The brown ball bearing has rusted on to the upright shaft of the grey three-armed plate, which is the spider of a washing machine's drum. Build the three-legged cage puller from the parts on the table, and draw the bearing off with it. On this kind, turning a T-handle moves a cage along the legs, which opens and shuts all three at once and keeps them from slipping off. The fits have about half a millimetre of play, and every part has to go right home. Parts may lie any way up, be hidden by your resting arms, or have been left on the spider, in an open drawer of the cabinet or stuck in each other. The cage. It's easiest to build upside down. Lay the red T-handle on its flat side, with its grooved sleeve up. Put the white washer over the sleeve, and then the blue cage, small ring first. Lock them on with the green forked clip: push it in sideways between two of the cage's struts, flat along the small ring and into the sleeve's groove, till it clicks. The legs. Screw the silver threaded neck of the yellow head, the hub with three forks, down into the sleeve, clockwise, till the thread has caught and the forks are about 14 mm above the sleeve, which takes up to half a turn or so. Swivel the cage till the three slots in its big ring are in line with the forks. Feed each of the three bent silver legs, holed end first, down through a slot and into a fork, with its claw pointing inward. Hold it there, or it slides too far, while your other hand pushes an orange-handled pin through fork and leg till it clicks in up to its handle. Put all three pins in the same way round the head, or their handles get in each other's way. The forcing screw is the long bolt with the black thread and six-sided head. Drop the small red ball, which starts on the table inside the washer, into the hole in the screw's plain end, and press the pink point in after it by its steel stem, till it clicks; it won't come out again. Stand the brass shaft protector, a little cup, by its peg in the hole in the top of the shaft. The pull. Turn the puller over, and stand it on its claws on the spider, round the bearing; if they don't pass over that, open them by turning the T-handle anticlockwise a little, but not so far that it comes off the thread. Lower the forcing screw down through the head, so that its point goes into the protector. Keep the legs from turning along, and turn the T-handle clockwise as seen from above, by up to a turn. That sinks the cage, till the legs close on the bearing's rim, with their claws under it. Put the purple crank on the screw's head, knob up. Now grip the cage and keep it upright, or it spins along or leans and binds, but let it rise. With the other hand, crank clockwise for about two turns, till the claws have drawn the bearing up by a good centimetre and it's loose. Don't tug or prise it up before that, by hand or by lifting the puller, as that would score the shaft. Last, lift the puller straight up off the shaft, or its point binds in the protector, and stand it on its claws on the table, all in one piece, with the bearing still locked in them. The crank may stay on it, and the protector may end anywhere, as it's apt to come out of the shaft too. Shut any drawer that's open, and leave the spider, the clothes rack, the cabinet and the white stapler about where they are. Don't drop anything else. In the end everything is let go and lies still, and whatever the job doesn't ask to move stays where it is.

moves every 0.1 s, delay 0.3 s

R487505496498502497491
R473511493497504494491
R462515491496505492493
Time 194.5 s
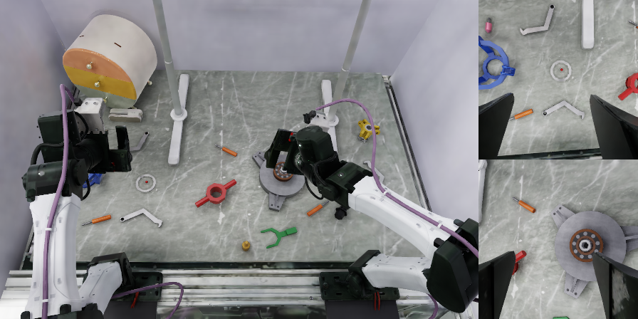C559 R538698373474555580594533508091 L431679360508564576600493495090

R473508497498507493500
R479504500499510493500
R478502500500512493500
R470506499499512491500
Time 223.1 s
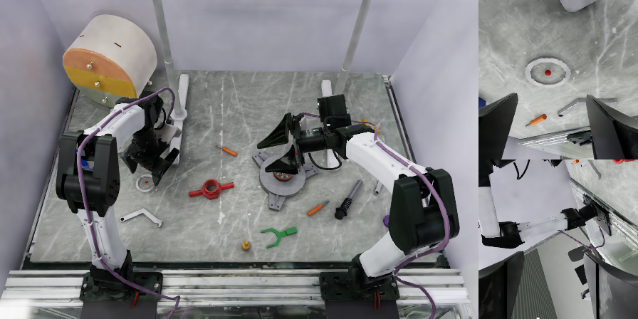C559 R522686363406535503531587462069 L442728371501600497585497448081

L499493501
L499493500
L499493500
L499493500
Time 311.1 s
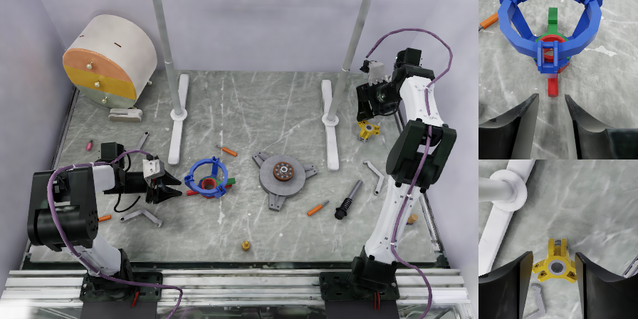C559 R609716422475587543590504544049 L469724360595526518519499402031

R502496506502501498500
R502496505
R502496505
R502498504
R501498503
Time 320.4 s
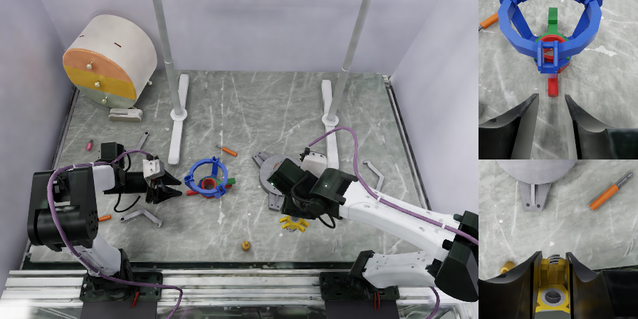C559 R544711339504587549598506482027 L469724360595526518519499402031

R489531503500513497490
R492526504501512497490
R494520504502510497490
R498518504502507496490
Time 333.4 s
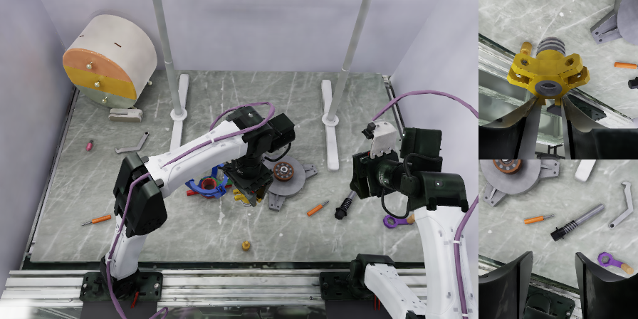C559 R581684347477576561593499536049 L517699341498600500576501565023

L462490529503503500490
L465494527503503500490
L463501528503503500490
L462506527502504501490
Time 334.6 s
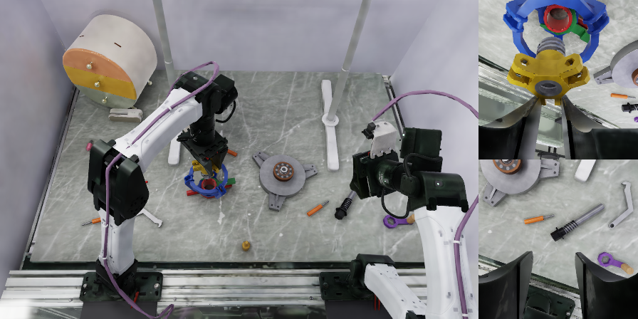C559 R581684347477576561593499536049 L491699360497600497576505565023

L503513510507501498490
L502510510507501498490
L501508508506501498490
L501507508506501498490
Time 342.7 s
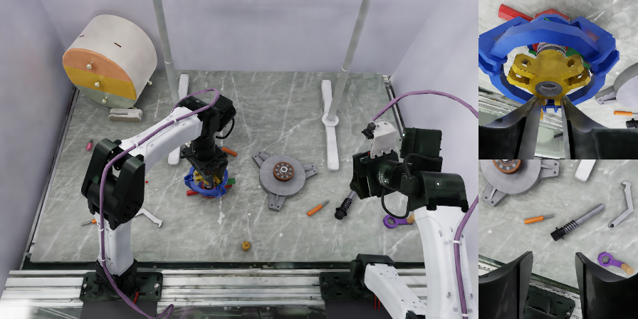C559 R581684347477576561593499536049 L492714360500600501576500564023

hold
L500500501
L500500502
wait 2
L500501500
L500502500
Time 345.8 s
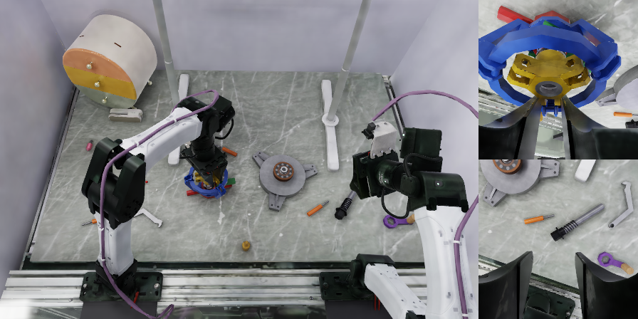C559 R581684347477576561593499536049 L491716360500600500576500565023

L499515499
L499517499
L500520500
L500520500
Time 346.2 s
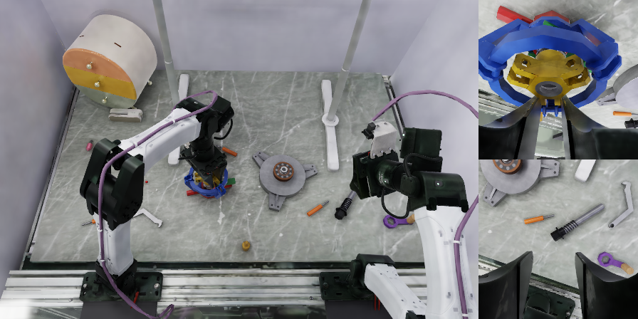C559 R581684347477576561593499536049 L491716360502600501576498565023

L500520500
L500520500
L500520500
L500520500
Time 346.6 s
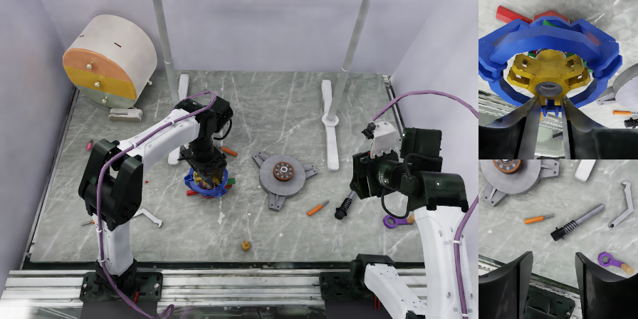C559 R581684347477576561593499536049 L491716360502600501576498565023

L500520500
L500520500
L500520500
L500520500
L500520500
L500520500
L500515500
L500511500499500501490
L500506500
L500502500
L499498500498500501490
L499494501497501501490
L499494501497501501490
L499495500
L499495500
L499495500
L499495500
L499495500
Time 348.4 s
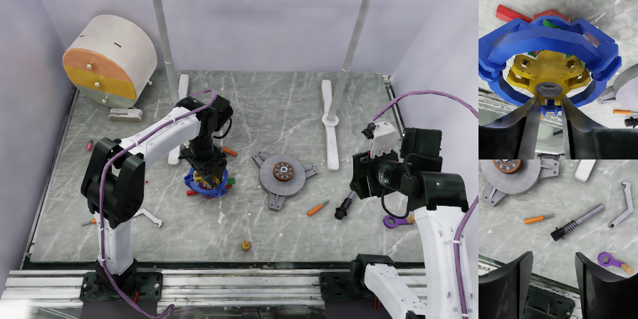C559 R581684347477576561593499536049 L491716360502600499576499565023

L500495500
L500496500
L500497500
hold
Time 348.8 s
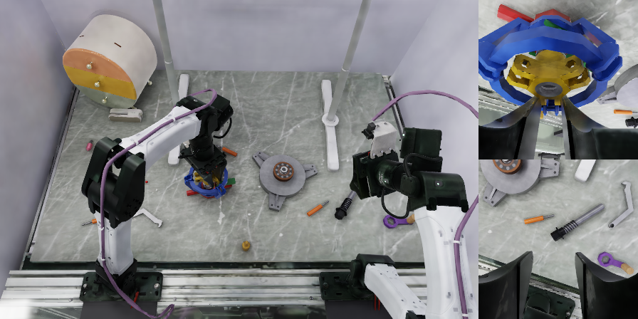C559 R581684347477576561593499536049 L491715360502600498576500565023

hold
hold
hold
L501500501
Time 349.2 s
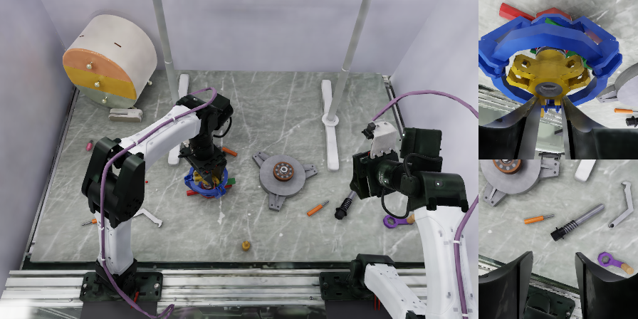C559 R581684347477576561593499536049 L491715360501600498576500565023

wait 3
L501501501
L501502501
L501502501
L501503501
L501503501
L501503501
L501503501
L501503501
L500503501
L500503500
L499503499
L499503499
L499503499
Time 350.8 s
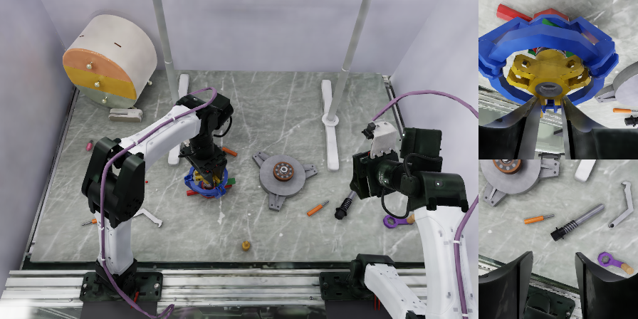C559 R581684347477576561593499536049 L491715361502600498576499565023

L499502499
hold
hold
hold
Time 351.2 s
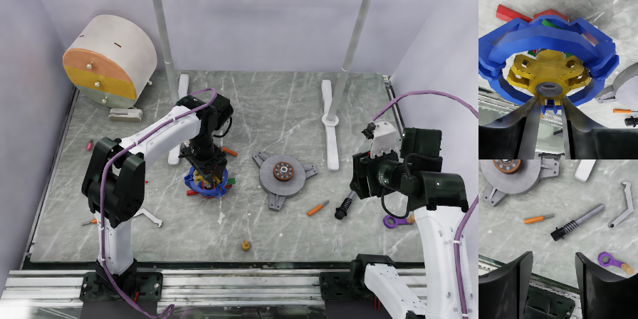C559 R581684347477576561593499536049 L491715361502600499576499565023

L499501499
L499502499
L499502499
L500502500
L500503500
L500504500
L500507500
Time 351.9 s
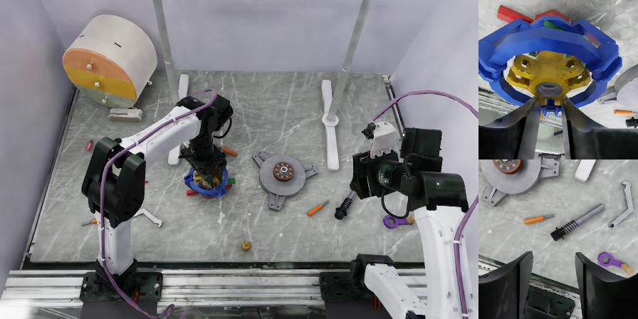C559 R581684347477576561593499536049 L491716360502600498576500565023

L501509499
L500512499
L500515499
L499515500
L500518500
L500521501
L500521500
L500521500
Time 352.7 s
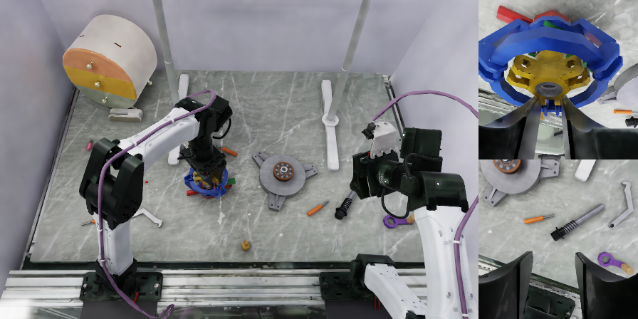C559 R581684347477576561593499536049 L491716360503600500576498565023

L501521500
L501521501
L501521501
L500521501
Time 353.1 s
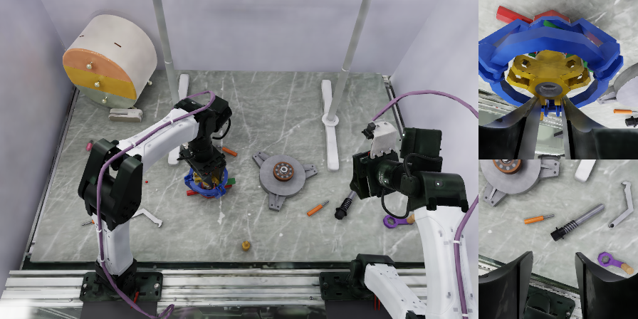C559 R581684347477576561593499536049 L491716360503600500576497565023

L501521501
L501521501
L501521501
L501521501
L501521501
L500516500498500501490
L500511501
L500507500499500500490
L500503500
L500499501
L500495501498500500490
L500495501
L500495501
L500495501
L500495501
L500496501
L501496500
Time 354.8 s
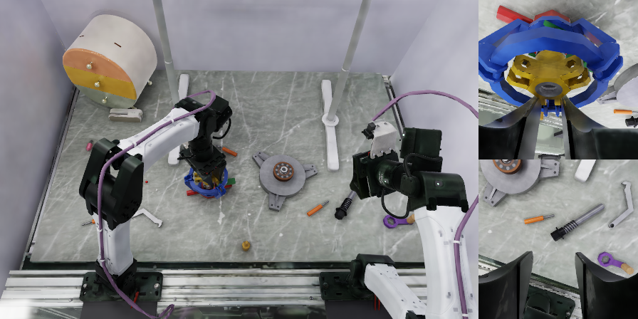C559 R581684347477576561593499536049 L491716360503600499576498565023

L501497499
L501498499
hold
hold
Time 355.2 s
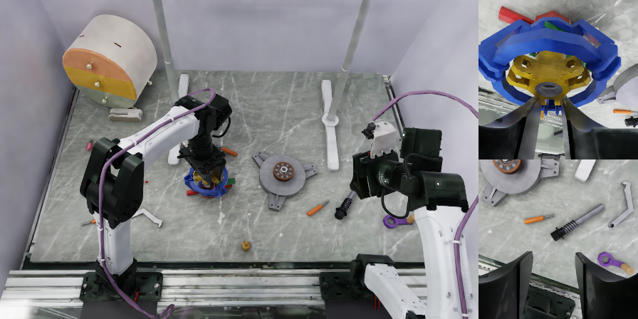C559 R581684347477576561593499536049 L491715361502600499576499565023

hold
L502500500
L502500499
L502500499
hold
L502501499
L502503500
L501503500
L501502500
L501502500
L501503500
L501502500
L500502500
L500502500
L500502500
L500502499
hold
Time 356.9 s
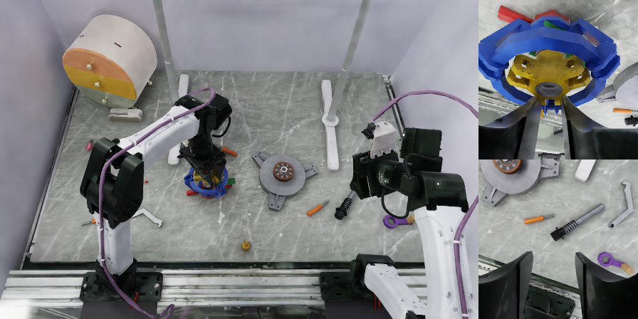C559 R581684347477576561593500536049 L491715361503600499576499565023

hold
hold
hold
hold
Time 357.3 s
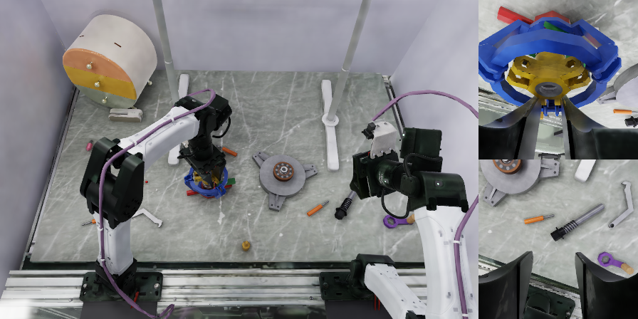C559 R581684347477576561593500536049 L491716361503600499576499565023

L500500500499499500490
L500501500
L500502500
L501503500
L501503500500500501490
L501504500
L501507500
L501510499
L500512499
L500515498
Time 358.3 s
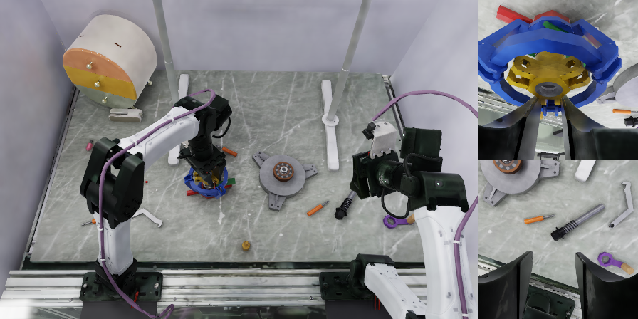C559 R581684347477576561593500536049 L491716361503600499576499565023

L500518499499500502490
L501520499
L501520499499501503490
L501520499498501503490
L501520499498501503490
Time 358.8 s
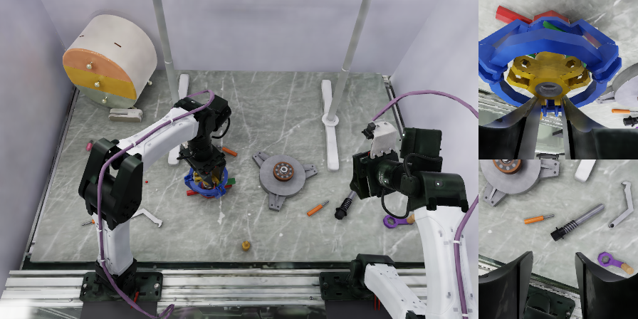C559 R581684347477576561593500536049 L491716361504600500576498565023

L501520499498501502490
L501520499498501502490
L501520499498501502490
L501520499498501503490
L501520499498501503490
L501520499498501503490
L501520499498501502490
R486508501498497506500 L501517499
R473515502497494511500 L501513499
R469518503497494513500 L501512499
R461520505497492517500 L500509499499500502490
R458518508498492519500 L500506500
R461516509499493518500 L500504500
R458516509498492519500 L500501499499500501490
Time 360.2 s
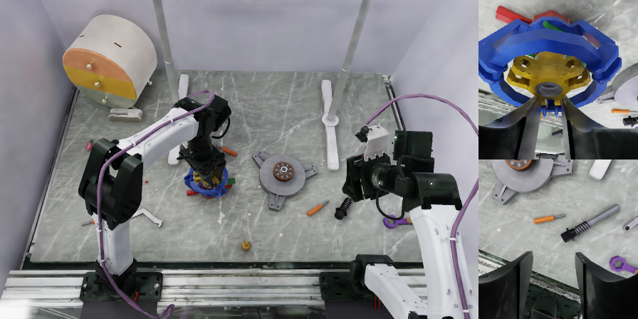C559 R577689346470577557592507539049 L491716361504600500575498566023

R455516509499492520500 L500498500
R459513508499492519500 L500497500
R457514508499492520500 L500496500
R455513509500492521500 L501494500499501502490
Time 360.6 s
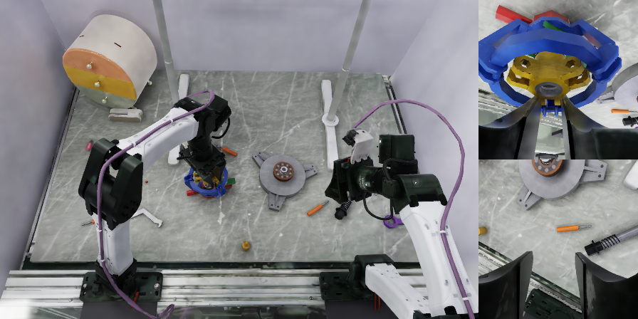C559 R567696347455573551587522544049 L491716361504600500575498566023

R458511508500492519500 L501494500499501503490
R456512507500491520500 L501495500499501503490
R455510510500492521500 L501497499498501502490
R459508508501492520500 L500499498
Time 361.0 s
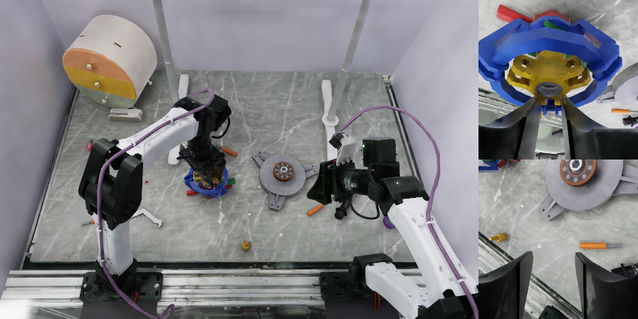C559 R556703348441567545579538548049 L491715361503600499575498566023

R457509507500491521500
R455508508501491522500
R459504507503492520500
R457504506502491521500
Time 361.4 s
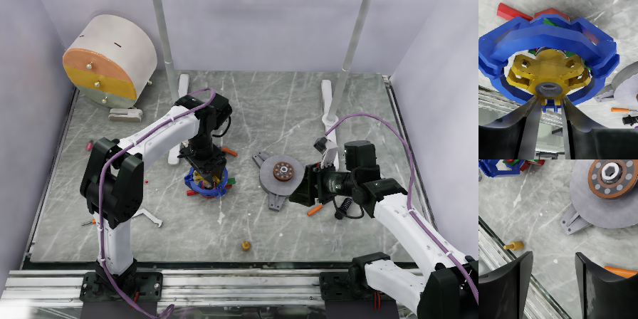C559 R545711349427559536568554550049 L491714361503600498575499566023

R459501507503492521500
R460501507503491521500
R470496504504493516500
R474491504505494515500
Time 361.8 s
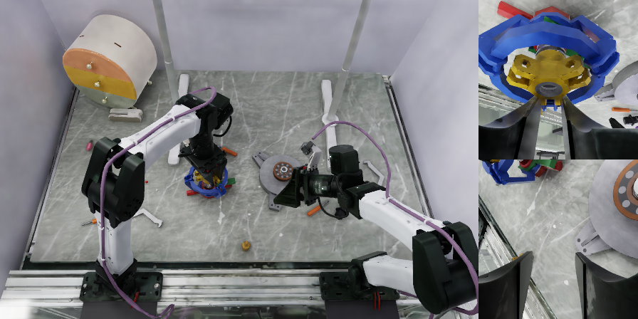C559 R535717351418549530557564551049 L492714360502600498576500565023

R476489504506494514500
R477495501504494513500
R480499497502494511500
R483496496503495510500
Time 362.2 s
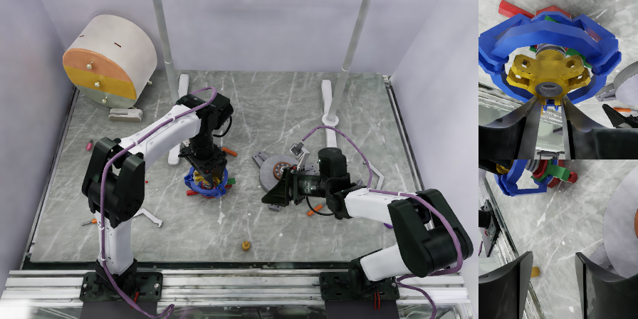C559 R528720353412538526547571552049 L491714360502600497576500565023

R485493497504495509500
R486494497504495508500
R486496497502495507500
R487497496502495507500
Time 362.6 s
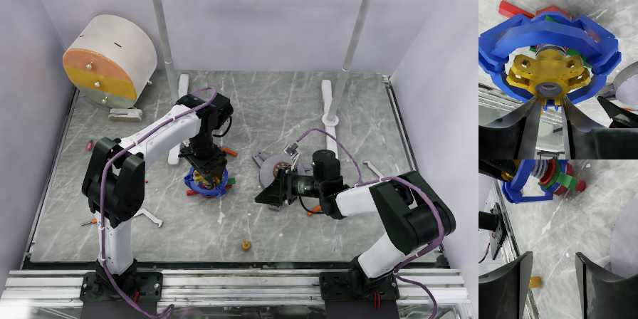C559 R523722353408532524540575553049 L491714360502600497576500565023

R489496495502495506500
R492493496503496505500
R494492496503496504500
R495493496503497503500
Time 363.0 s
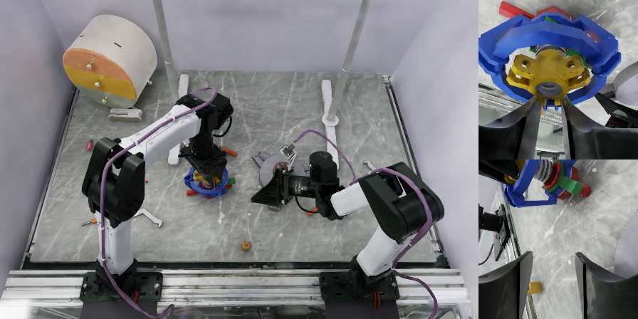C559 R520723354407528522536577553049 L491714360502600497576500565023

R495494495502497502500
R495495495502497502500
R496496495501497502500
R498497497
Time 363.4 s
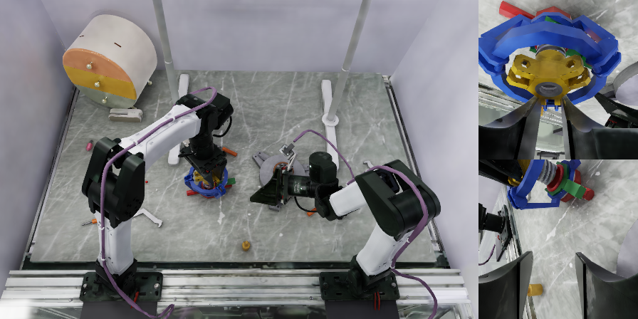C559 R520722354406525522534577554049 L491714360502600497576500565023

R499499499
hold
hold
R501502499
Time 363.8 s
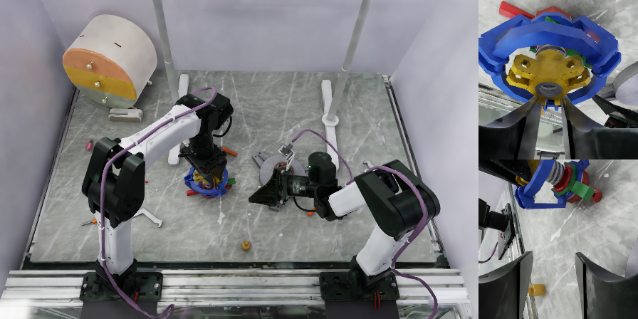C559 R519721353405523520531577556049 L491714360502600497576500565023

R501502499
R501502499
R501502499
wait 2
L501501500
L501502500
L501503500
L501504499
L500504498
L500504498
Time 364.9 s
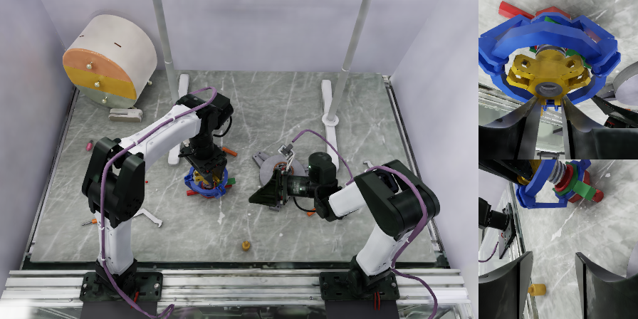C559 R519721353405523520530577556049 L491714360502600498576500565023

L499504497
L499505498
L499506498
L499507498
L499507498
L499506498
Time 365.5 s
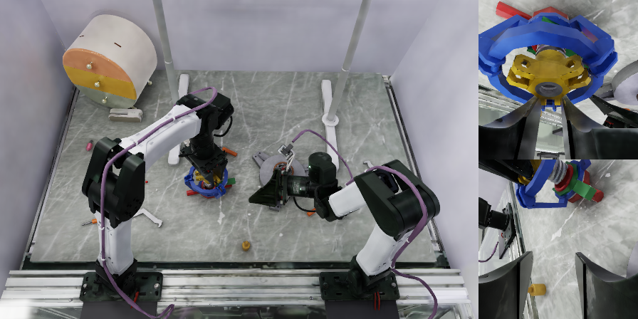C559 R519721353405523520530577556049 L492714361502600498576499565023

L499506498
L498507498
L499506498
L499505498
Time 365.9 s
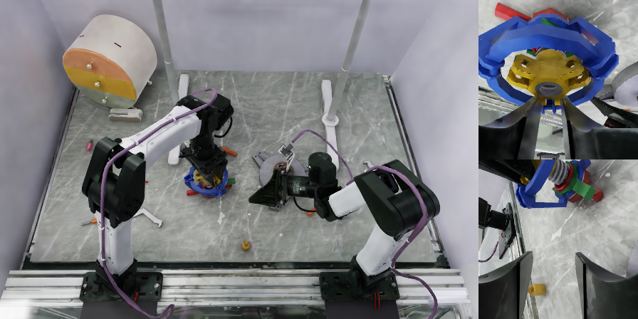C559 R519721352405523520530577556049 L492715361502600498576499565023

L499504498
L499504498
L499504498
L499504498
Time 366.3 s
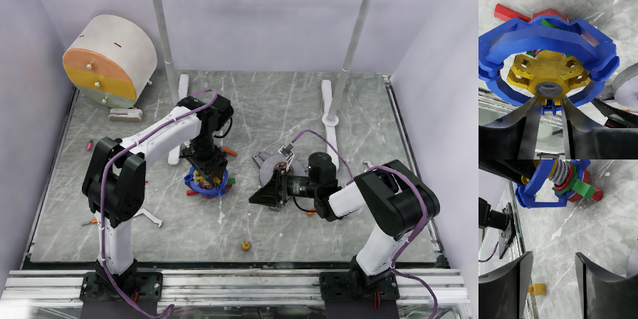C559 R519721352405523520530577556049 L492716361502600499576499565023

L498504498
L499504498
L498503497
L497501497
L497500496
L496498496
L497498496
L496499496
L496499496
L496500496
L496501496
L496502496
L496503496
L496504496
L496505496
L496505496
L496505496
L496505496
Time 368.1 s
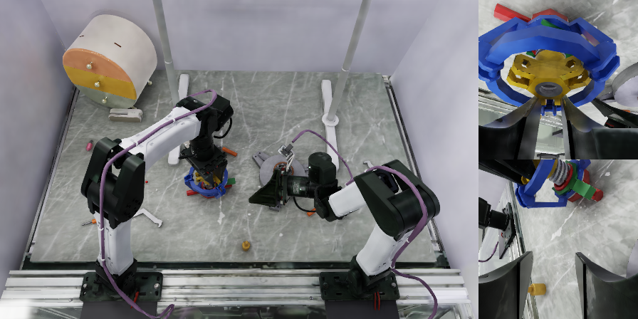C559 R519721352405523520530577556049 L492716361503600499576498565023

L496505496
L496505496
L496505496
L496505496
L496505496
L496505496
L497504496
L497502497
L497500498
L497498498498501502490
L497497499497501502490
L498495500497501502490
L497495500497501502490
L497495499
L497496499
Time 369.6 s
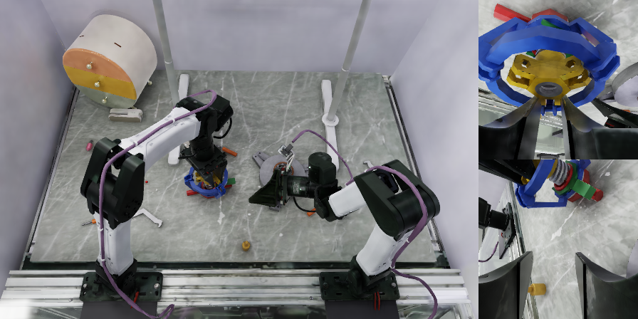C559 R519721352405523520530577556049 L492716361503600499576499565023

L497497498
L497497498
L496498498
L496498498
L496499497
L496499497
L496499497
L496499497
L496499497
L496499497
L496499497
L496499497
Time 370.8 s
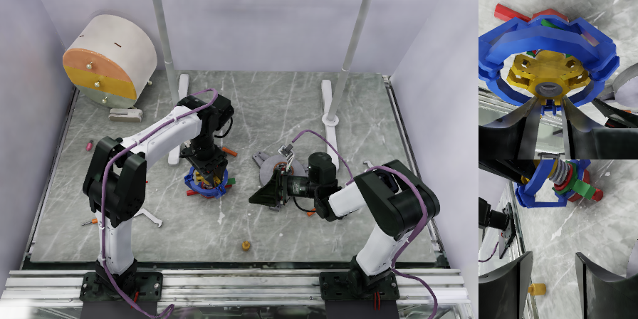C559 R519721352405523520530577556049 L492716361502600498576500565023

L497499498
L498499498
L499499498
L499499498
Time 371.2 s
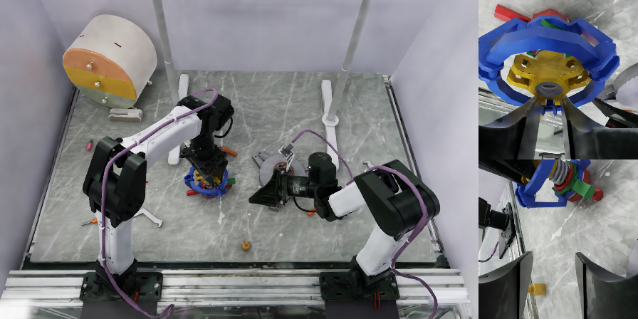C559 R519721352405523520530577556049 L492716361502600498577500564023

L499499498
L499499498
L499499498
L499499498
L499499498
L499499499
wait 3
L503500505
L504500506503500498490
L504500506503500498490
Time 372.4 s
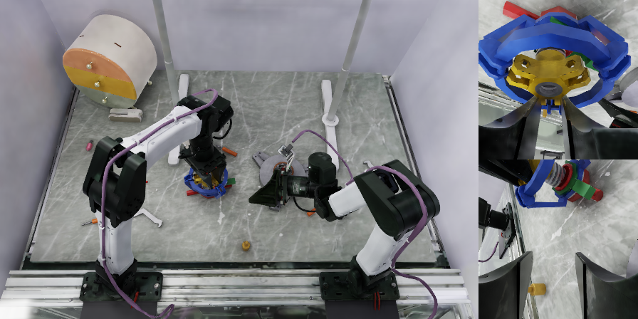C559 R519721352405523520530577556049 L490715359500600495577503564023

L504500505503500499490
L503500505
L502501505
L501501505
L501502504
L500502503
L500502502
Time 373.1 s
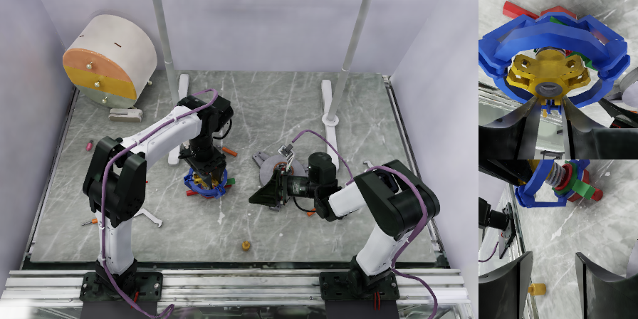C559 R519721352405523520530577556049 L491715359500600496577503564023

L499502501
L500502500
L500502500
L500502500
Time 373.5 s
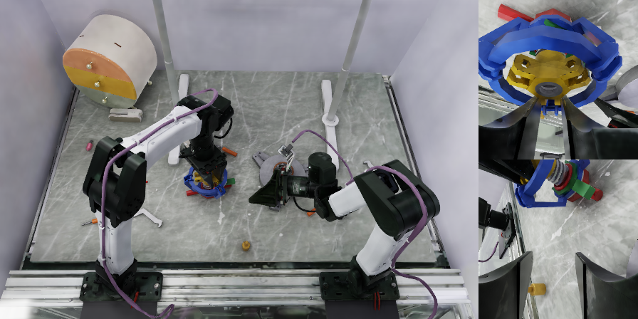C559 R519721352405523520530577556049 L491716360501600497577501564023

L500503501
L500503501
L501503501
L501503501
L501503502
L500502502
L500502502
L501502501
L501503501
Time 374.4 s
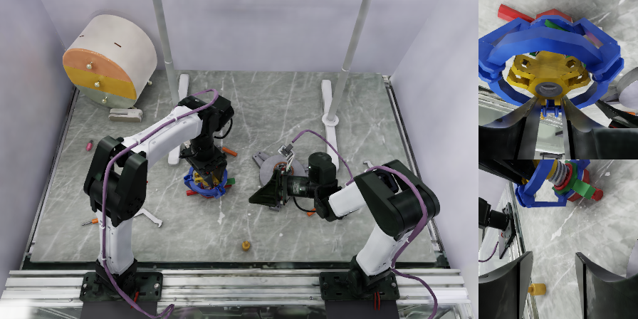C559 R519721352405523520530577556049 L491716360501600497577502564023

L501503501
L500503501
L500503501
L500503501
L500502501
L500503501
L500502501
L499498499
L499493498
L499492497
L499492497
